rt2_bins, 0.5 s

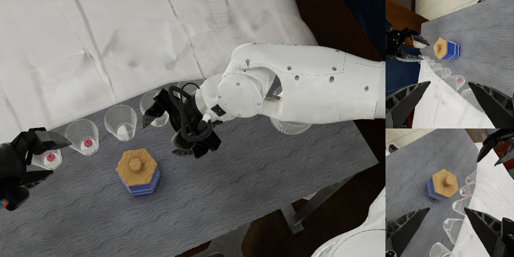R 371 -94 106, 16 56 -82, 76 46 46, 81. L 406 112 135, 9 -69 -72, -21 70 -69, 80. Camera 51 -10 967, 34 -15 -93, -41 -91 0

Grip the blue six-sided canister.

0 116 132 128 145 172 75 0 119 122 133 125 172 184 1
